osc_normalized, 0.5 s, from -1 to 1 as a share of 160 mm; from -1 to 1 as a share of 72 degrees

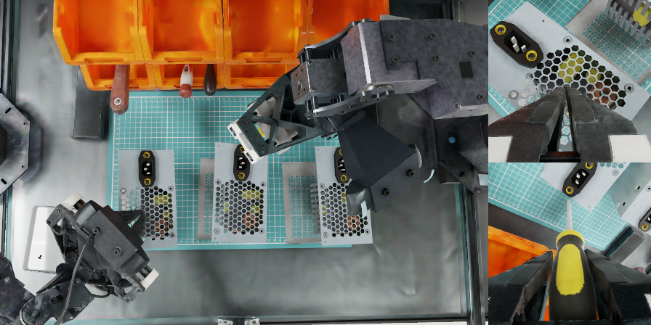R -32 -48 309, 3 24 -97, -56 81 19, 25. L -136 142 177, 53 -40 -75, -72 -68 -15, 0. Camera -161 1 806, 16 -2 -99, -2 -100 2

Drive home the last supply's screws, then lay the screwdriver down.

[-0.097, 0.202, 0.203, 0.031, 0.002, 0.032, 1.00, 0.000, 0.000, 0.000, 0.000, 0.000, 0.000, 1.00]
